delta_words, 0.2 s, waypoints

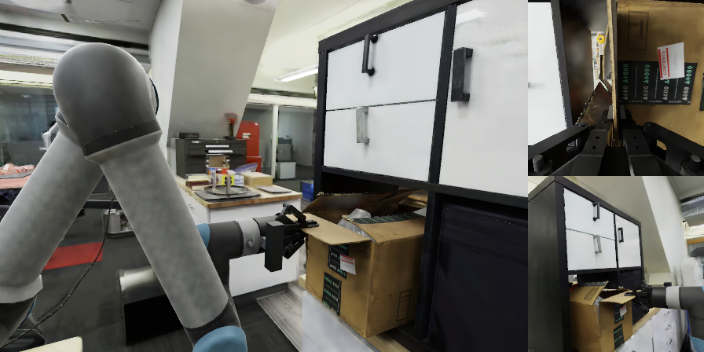R 115 213 640, 86 2 50, -2 100 -1, 4. Camera 483, 0 14 99, 100 -2 0

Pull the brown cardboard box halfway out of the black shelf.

R left 18 up 6 near 18 tipright 1 close 4
